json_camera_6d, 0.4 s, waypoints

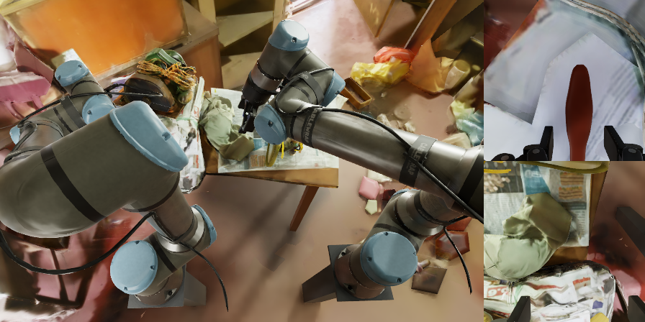R -2 -122 849, -33 47 82, 3 87 -49, 87. L -384 -69 980, 14 48 87, 81 -56 18, 50. Camera 931, -2 -49 -87
{"right": {"position": [-0.002, -0.122, 0.849], "rotation": [0.945, 0.139, 0.296, 0.026, 0.871, -0.491], "gripper": 0.087}, "left": {"position": [-0.384, -0.069, 0.980], "rotation": [-0.572, -0.674, 0.467, 0.808, -0.562, 0.178], "gripper": 0.050}}

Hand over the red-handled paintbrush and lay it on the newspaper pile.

{"right": {"position": [-0.002, -0.122, 0.849], "rotation": [0.945, 0.139, 0.297, 0.026, 0.871, -0.491], "gripper": 0.088}, "left": {"position": [-0.404, -0.099, 0.871], "rotation": [-0.556, -0.723, 0.409, 0.828, -0.522, 0.202], "gripper": 0.050}}
